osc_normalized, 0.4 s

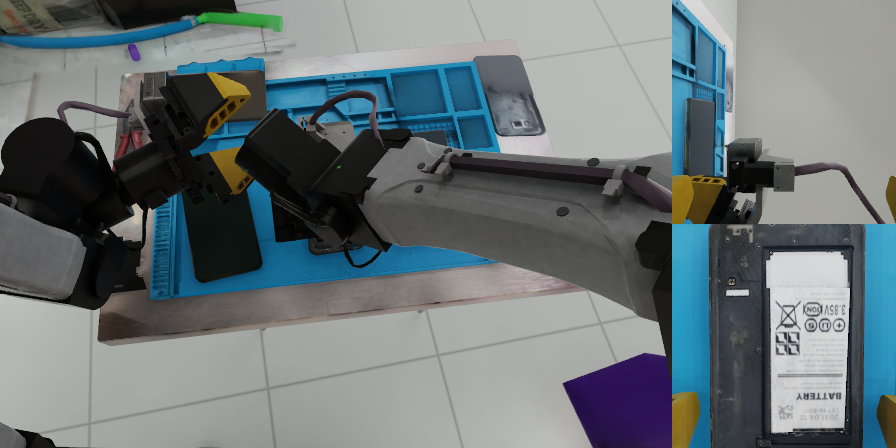R 318 47 16, 42 6 -91, 14 -99 0, 87. L 355 138 140, 56 -83 -1, 2 0 100, 93. Camera 66 31 556, 40 2 -92, 3 -100 -1

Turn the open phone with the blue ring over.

[0.014, 0.013, 0.113, 0.017, -0.015, -0.002, -0.87, 0.000, 0.000, 0.000, 0.000, 0.000, 0.000, -1.00]
